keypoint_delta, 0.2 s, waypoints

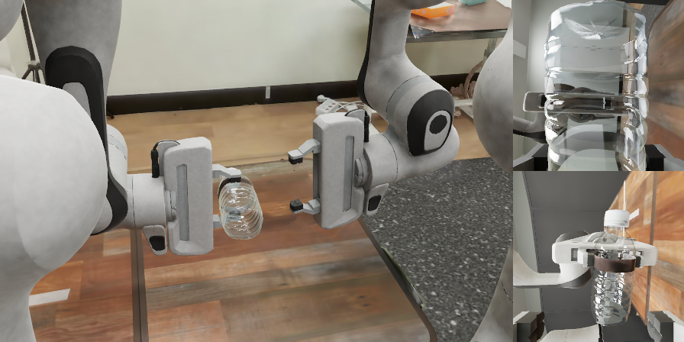R 64 456 708, -93 5 -37, 6 100 0, 78. L -37 485 714, 98 4 17, -3 100 -6, 58. Camera 636, 0 52 85, 100 0 0

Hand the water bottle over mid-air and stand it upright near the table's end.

R494517502504487505493487504 L504488492499485516495498507
